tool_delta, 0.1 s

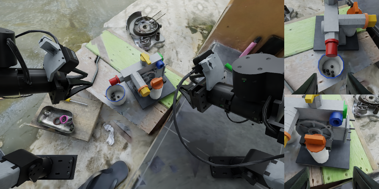R 135 353 186, -49 62 62, 78 0 62, 51. L -164 335 189, 67 63 39, 51 0 -86, 34. Camera 692, 0 92 39, 100 0 0

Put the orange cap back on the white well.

done
